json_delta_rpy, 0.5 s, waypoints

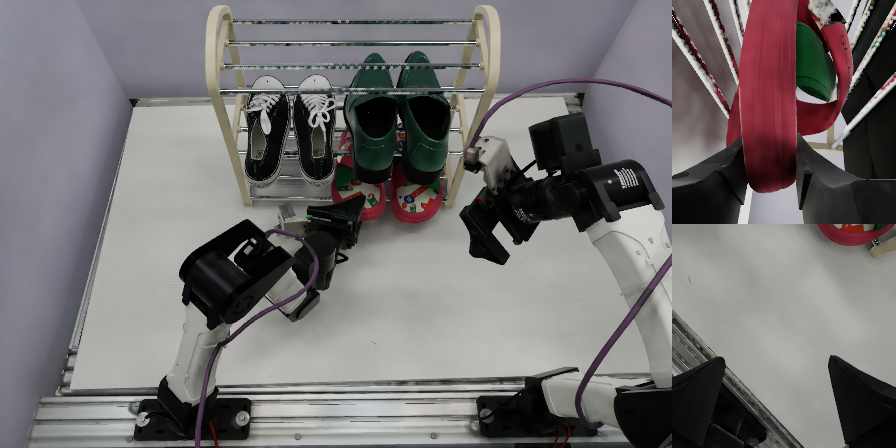R 246 -196 255, 34 47 -82, 79 -61 -3, 87. L 396 3 95, 96 -26 -9, 10 1 100, 30. Camera -144 44 952, 50 0 -87, -1 -100 -1

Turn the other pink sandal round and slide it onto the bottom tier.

{"right": {"position": {"x": -0.2, "y": 0.0, "z": -0.1}, "grip": 1.00}, "left": {"position": {"x": 22.1, "y": -4.6, "z": -28.4}, "rotation": {"roll": 0.9, "pitch": -1.4, "yaw": -0.8}, "grip": 0.00}}
